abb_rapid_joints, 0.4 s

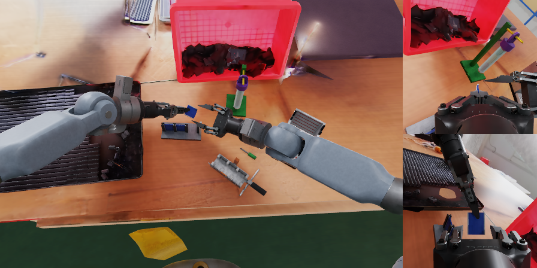R joints 6 39 -62 94 44 1 -7, 591 -17 132, 54 74 -39, 83 -40 39, 50. L joints -31 -47 84 -82 -117 22 15, 605 15 140, 31 -76 -57, -56 -63 53, 3. Camera 155 0 901, 43 -3 -90, -5 -100 1
T_ROB_R: MoveAbsJ [5.8,39.4,-61.5,94.0,44.1,0.9,-6.5], vmax, fine, tool0;
T_ROB_R: g_MoveTo 49.9;
T_ROB_L: MoveAbsJ [-31.1,-47.3,84.2,-82.3,-116.7,22.4,15.5], vmax, fine, tool0;
T_ROB_L: g_MoveTo 2.7;

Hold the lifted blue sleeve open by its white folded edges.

T_ROB_R: MoveAbsJ [5.7,41.5,-61.5,92.1,44.3,0.9,-6.3], vmax, fine, tool0;
T_ROB_L: g_MoveTo 0.0;
